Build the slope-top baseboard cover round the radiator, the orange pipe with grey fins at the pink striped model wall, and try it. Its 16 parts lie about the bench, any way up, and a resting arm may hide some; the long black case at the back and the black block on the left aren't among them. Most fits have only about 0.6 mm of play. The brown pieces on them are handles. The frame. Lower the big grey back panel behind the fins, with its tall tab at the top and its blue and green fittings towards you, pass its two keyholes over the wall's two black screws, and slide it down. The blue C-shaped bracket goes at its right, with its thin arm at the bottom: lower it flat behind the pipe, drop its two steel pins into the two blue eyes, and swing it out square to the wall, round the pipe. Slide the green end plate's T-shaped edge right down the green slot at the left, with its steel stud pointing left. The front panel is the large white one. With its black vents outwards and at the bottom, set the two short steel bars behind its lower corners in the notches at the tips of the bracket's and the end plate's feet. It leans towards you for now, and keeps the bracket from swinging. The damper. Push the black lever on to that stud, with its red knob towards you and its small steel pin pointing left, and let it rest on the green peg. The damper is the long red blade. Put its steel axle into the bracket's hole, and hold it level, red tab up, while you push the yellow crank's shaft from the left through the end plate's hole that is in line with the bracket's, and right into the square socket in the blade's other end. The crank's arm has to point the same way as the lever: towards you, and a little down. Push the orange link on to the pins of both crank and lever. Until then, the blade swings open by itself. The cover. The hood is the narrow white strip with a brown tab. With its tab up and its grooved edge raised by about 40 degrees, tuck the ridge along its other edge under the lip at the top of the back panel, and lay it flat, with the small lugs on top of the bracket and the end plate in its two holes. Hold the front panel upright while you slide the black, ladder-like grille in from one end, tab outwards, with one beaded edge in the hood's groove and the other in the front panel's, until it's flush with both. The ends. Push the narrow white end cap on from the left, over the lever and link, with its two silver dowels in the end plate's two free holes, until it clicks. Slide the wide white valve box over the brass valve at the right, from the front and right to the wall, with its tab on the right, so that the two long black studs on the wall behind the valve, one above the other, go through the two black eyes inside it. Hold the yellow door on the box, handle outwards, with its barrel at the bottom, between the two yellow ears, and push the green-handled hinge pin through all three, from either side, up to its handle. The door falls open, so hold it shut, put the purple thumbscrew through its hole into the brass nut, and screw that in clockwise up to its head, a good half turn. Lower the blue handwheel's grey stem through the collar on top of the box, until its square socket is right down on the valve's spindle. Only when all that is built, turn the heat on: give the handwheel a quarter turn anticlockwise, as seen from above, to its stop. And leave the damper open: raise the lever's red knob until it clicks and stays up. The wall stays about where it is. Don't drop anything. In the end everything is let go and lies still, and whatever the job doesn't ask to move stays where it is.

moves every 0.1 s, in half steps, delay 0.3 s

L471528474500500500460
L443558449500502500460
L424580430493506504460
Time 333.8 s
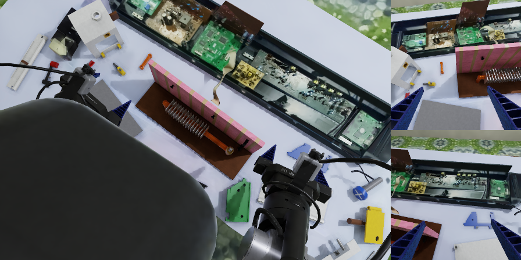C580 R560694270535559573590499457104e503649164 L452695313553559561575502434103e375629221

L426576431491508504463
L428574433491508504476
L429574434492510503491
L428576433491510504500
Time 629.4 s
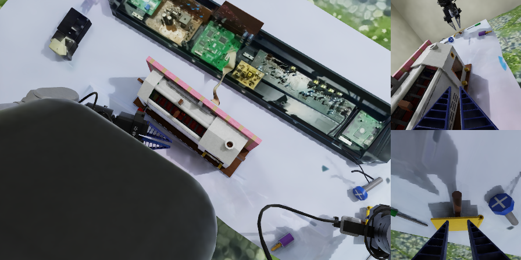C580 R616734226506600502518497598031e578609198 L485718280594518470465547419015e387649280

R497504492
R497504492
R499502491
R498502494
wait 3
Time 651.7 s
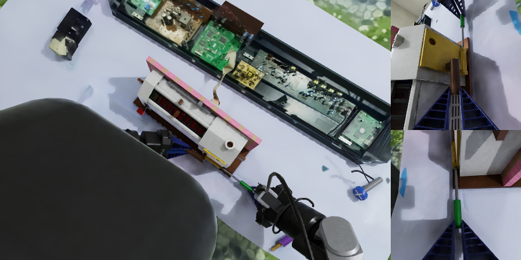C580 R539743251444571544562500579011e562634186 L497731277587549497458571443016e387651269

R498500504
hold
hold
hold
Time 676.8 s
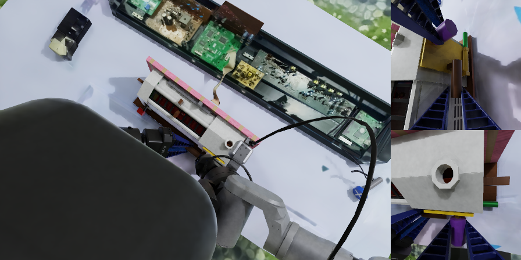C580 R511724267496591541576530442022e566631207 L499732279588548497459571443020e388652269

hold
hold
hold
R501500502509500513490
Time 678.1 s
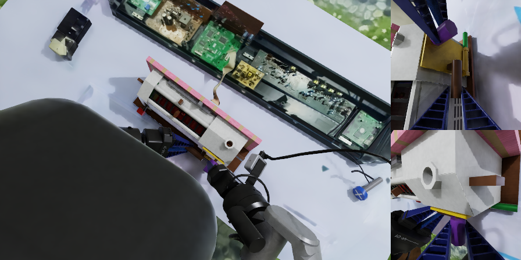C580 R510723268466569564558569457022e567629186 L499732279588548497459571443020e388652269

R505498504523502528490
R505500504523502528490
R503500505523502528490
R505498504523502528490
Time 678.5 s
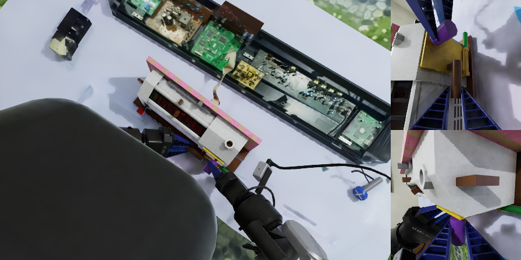C580 R510723268453549574541586470022e560635180 L499732279588548497459571443020e388652269

R505500504514502517490
R508502505
R508500505
R508500505
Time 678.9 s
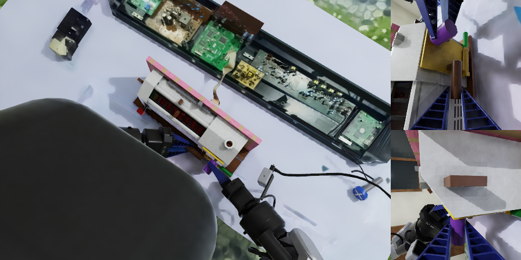C580 R509722268446528579524595483022e553642182 L499732279588548497459571443020e388652269

R506500506
R506500506
R508500505
R508500505
R506500506499502498514
R506500506499502498514
R505500504500502500511
R504498502
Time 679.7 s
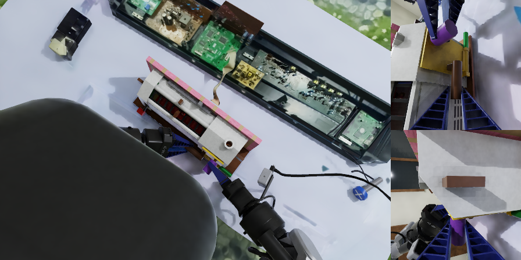C580 R510722268446528579524595483023e552643183 L499732279588548497459571443020e388652269

R504498502
hold
hold
R502502503484500482500
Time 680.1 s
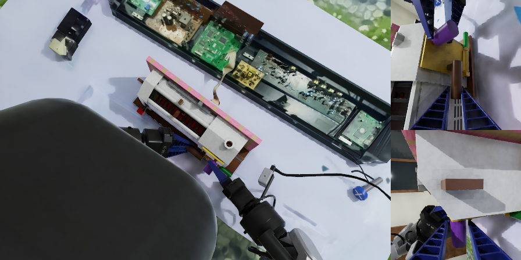C580 R510722269447528580524595482034e554641182 L499732279588548497459571443020e388652269

R503502501475498473500
R493492500472496468500
R492494498475496473500
R490492499472496468500
R495496496474498471500
R490490499469496467500
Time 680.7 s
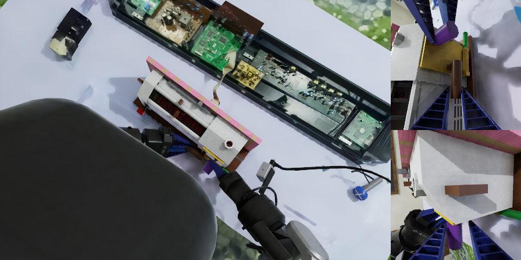C580 R511723269456555571544582464035e563632183 L499732279588548497459571443020e388652269

R496498493473496473500
R493492500471492466500
R499502491474496471500
R493490500469492463500e484504596
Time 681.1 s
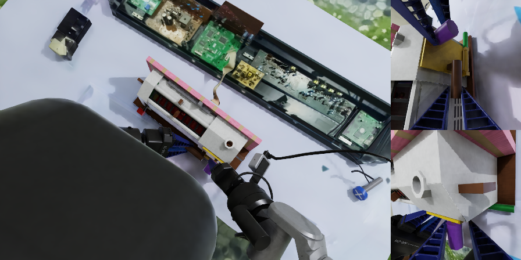C580 R511723269471577557561561449035e570625196 L499732279588548497459571443020e388652269

R502502489448498446500e450520640
R492490503444494439500
R501490504444492436500
R507492510447494437500
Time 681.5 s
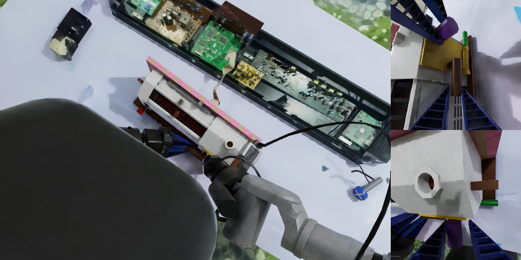C580 R512725266496595530574523437035e565624219 L499732279588548497459571443020e388652269

R507498510472498464500
R507500510495502489500
R509500499498502497464
R503500498499500498464
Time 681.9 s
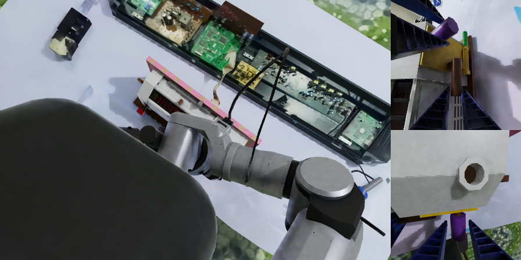C580 R511723266533594497576472441035e545628245 L499732279588548497459571443020e388652269

R500500500500500500478
R501500502500500500478
R502500499500500500478
R500500500
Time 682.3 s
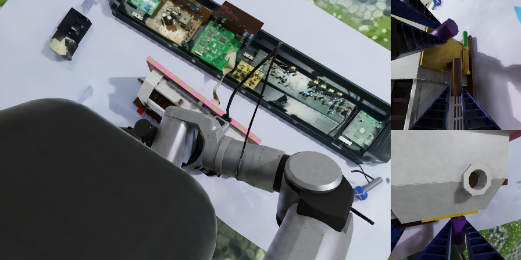C580 R512724266534594496575470441022e544628246 L499732279588548497459571443020e388652269

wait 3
R501500502510500512490
R499500503521500525490
R500500500524498530490
R500500500522498531490
R500500500522500531490
R501500502524502530490
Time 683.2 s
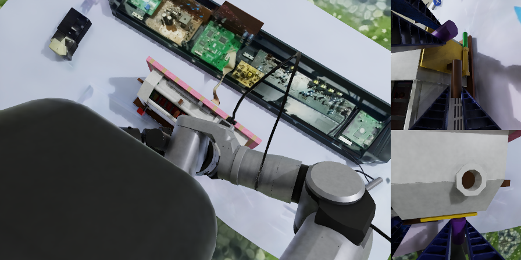C580 R512724267520598508578489439022e553627239 L499732279588548497459571443020e388652269

R500500500524500530490e552496407
R500500500524500530490e543496405
R501500502524502530490
R500500500524500530490
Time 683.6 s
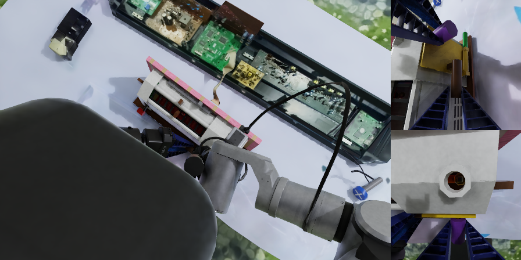C580 R511723267498597525578517440022e565624224 L499732279588548497459571443020e388652269

R501500502524500530490
R501500502522502531490
R501500502522502531490
R501500502524500530490
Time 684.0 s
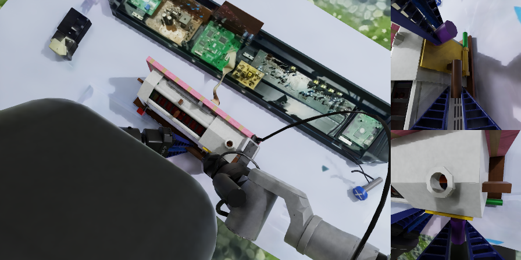C580 R511723268476588542570545445022e572622207 L499732279588548497459571443020e388652269

R503500501523500528490
R503500501523502528490
R503500501524502530490
R501500502522500531490
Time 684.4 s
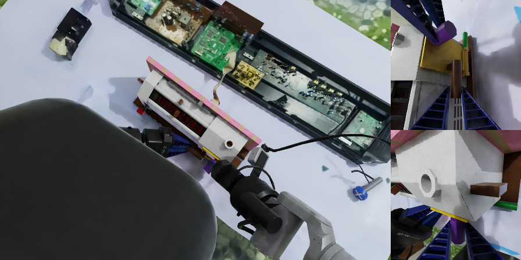C580 R511723268458572555558568455022e572623197 L499732279588548497459571443020e388652269

R504502502523500528490
R504502502523500528490
R504502502524502530490
R504502502524502530490
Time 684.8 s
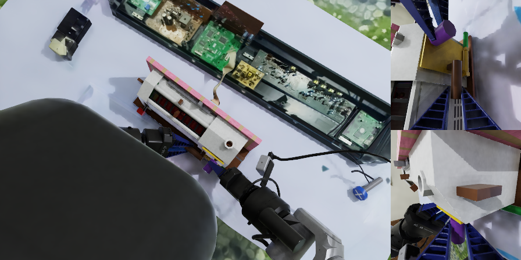C580 R510722268445550566540586468022e568629194 L499732279588548497459571443020e388652269

R506502501513502516490e469534522
R506504501
R506502501
R504502502
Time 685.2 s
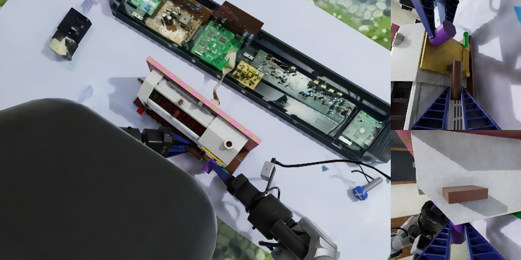C580 R510722268437528573522596482022e561638196 L499732279588548497459571443020e388652269

R504502502
R504502502
R504502502
R504502502
R504502502500500500514
R504502502500500500514
R503500501500500500511
R496498498
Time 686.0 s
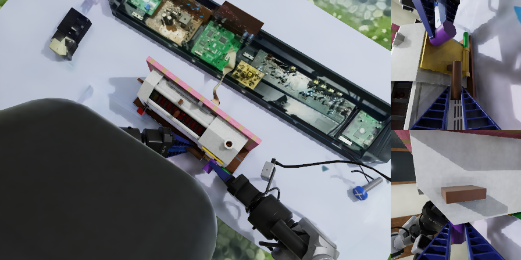C580 R510722269437529572523596481023e560639197 L499732279588548497459571443020e388652269

R496498498
R496498498
R496498498
R498502501485500481500
R498502497479500471500
R496492501473498465500
R493492500476498470500
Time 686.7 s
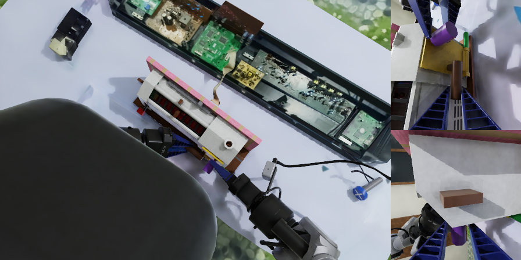C580 R511724268440536571528593477035e563636197 L499732279588548497459571443020e388652269

R494492502474498467500
R497496499477500472500
R495494503475498466500
R500498500478500469500
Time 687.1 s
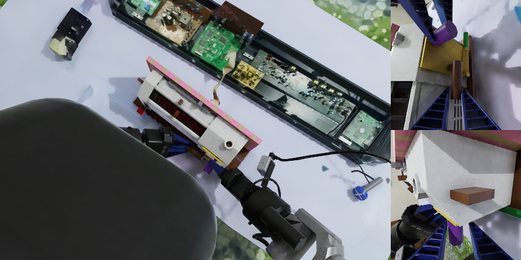C580 R511724268452564561550576459035e570626195 L499732279588548497459571443020e388652269

R494490506474498464500
R498496501476498470500
R493490507473498465500
R502498499477500468500
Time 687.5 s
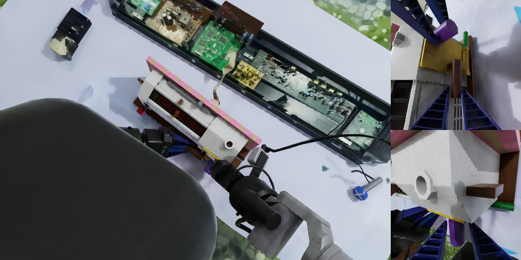C580 R512725267471584546566552446036e571624200 L499732279588548497459571443020e388652269

R491492504471496459500
R506500494455498441500
R495492508450496435500e373546657
R507496507451498432500e345538636
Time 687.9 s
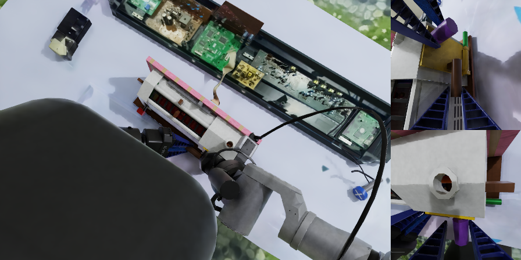C580 R513725266495596526576521438036e564627218 L499732279588548497459571443020e388652269

R504498507473502463500
R507498507495502489500
R512500500499502498464
R503500501499500498464
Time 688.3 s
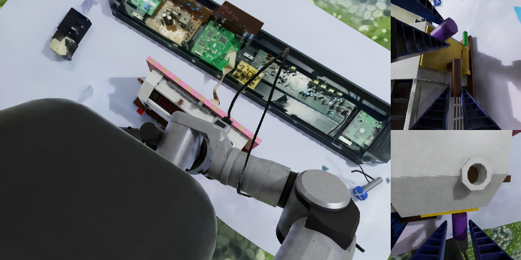C580 R511723266533594497576472441036e545634241 L499732279588548497459571443020e388652269

R503500501501500497478
R503500501502500499478
R503500501500500500478
hold
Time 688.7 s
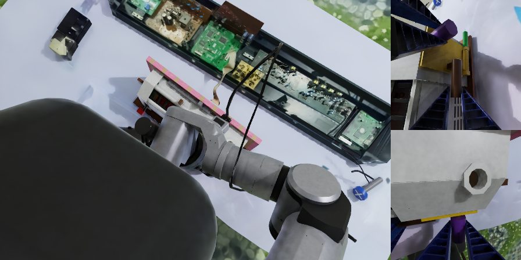C580 R512723266534594496575470441022e542634243 L499732279588548497459571443020e388652269

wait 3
R501500502510500512490
R501500504521500525490
R499500503524500530490
R499500503525500531490
